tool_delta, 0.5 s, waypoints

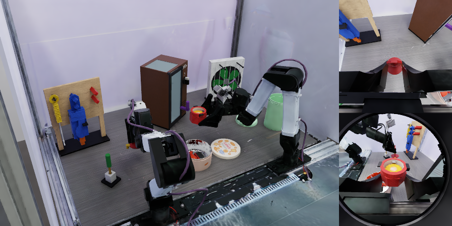R 126 690 1083, -94 -11 -33, -32 -5 95, 67. L -136 713 999, -31 34 89, 94 0 33, 38. Camera 853, 0 52 85, 100 0 0

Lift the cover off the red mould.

R500500500500500500459 L441467519511500495462
